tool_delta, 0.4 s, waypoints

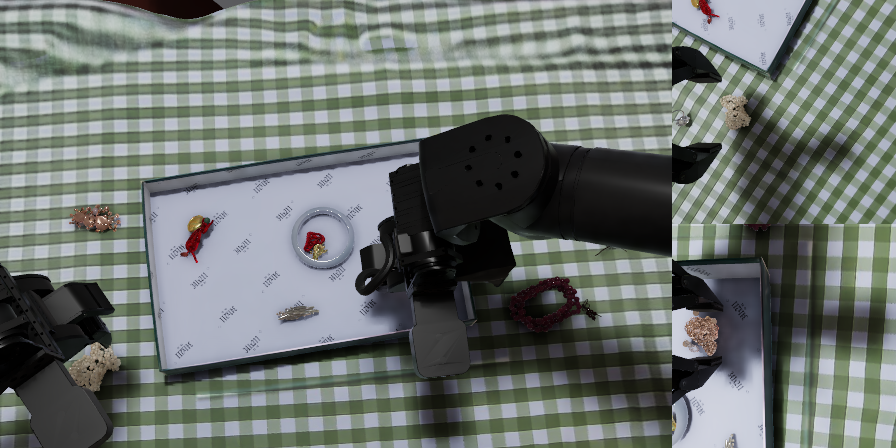R 81 886 215, -1 100 0, -99 -1 -13, 44. L -262 805 116, 4 100 -5, -79 0 -61, 62. Camera 904, 0 95 30, 100 0 0

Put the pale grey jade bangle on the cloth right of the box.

R502499467500500500505 L500500500500500500501
